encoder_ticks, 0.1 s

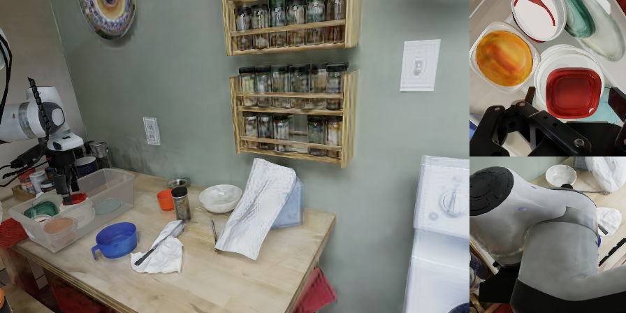R joints 22 6 18 -138 -3 142 85, 373 317 96, -2 0 -100, 69 73 -1, 87. Camera -62 -609 514, 78 52 -35, 53 -85 -9
2301,2114,2250,483,2014,3659,3012,87

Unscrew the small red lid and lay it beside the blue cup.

2304,2123,2246,480,1989,3675,3029,87
